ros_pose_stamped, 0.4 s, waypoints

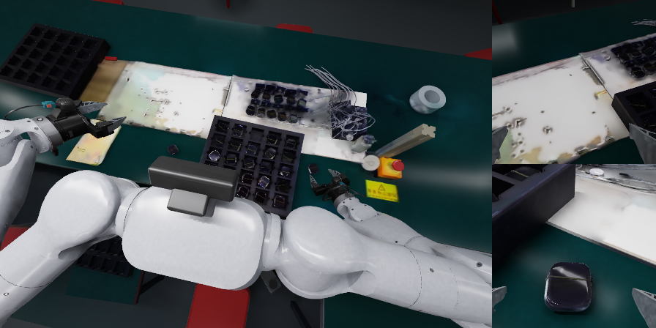R 275 -350 59, 73 37 -58, 48 -88 3, 82. L 258 390 333, 76 -34 -55, -40 -92 1, 83. Camera 27 -74 864, 27 5 -96, 20 -98 0
right_pose: {position: {x: 0.2746, y: -0.3504, z: 0.0592}, orientation: {x: -0.860, y: -0.225, z: -0.448, w: 0.098}}
right_gripper: {position: 0.0822}
left_pose: {position: {x: 0.2581, y: 0.3898, z: 0.3329}, orientation: {x: 0.864, y: -0.175, z: 0.461, w: 0.101}}
left_gripper: {position: 0.0826}

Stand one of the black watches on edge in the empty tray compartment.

right_pose: {position: {x: 0.2706, y: -0.3502, z: 0.0532}, orientation: {x: -0.866, y: -0.187, z: -0.454, w: 0.094}}
